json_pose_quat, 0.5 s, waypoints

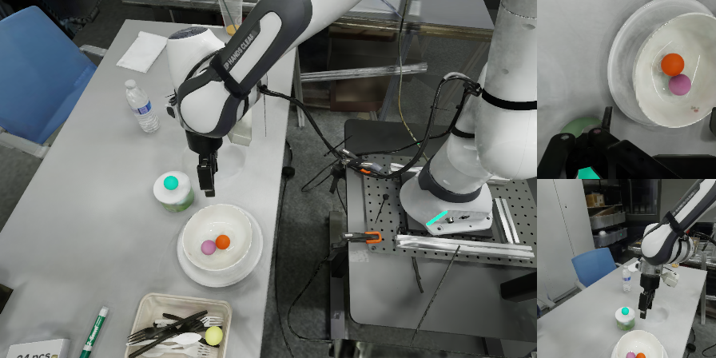R 549 41 120, -3 31 -95, -14 94 31, 88. Camera 378 403 776, 5 -51 -86, -100 -9 0
{"arm": {"position": [0.549, 0.041, 0.120], "rotation": [0.005, 0.073, -0.985, -0.158], "gripper": 0.088}}

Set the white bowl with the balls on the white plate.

{"arm": {"position": [0.545, 0.040, 0.123], "rotation": [0.010, 0.070, -0.985, -0.154]}}
